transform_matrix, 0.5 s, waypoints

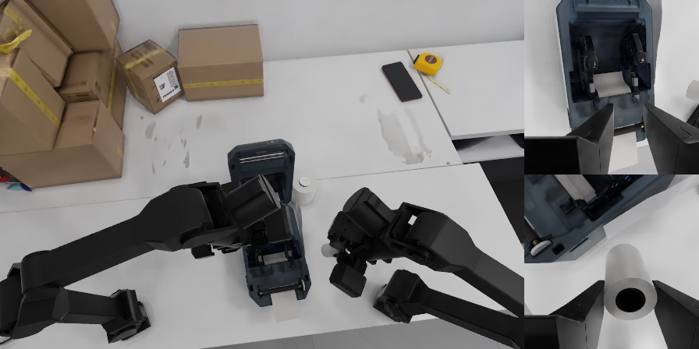R 98 -174 160, 18 34 -92, 85 -52 -3, 27. L 118 11 233, 18 -34 -92, 5 -94 35, 20. Camera -81 3 851, 48 -2 -88, -6 -100 -1
right matrix: 0.495 0.851 0.178 0.098 0.779 -0.525 0.343 -0.174 0.385 -0.031 -0.922 0.160; gripper: 0.027
left matrix: 0.982 0.046 0.183 0.118 0.107 -0.935 -0.338 0.011 0.155 0.351 -0.923 0.233; gripper: 0.020

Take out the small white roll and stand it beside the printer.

right matrix: 0.552 0.828 0.102 0.098 0.806 -0.561 0.192 -0.179 0.216 -0.024 -0.976 0.131; gripper: 0.014
left matrix: 0.978 0.081 0.191 0.126 0.118 -0.974 -0.191 0.022 0.171 0.209 -0.963 0.209; gripper: 0.022
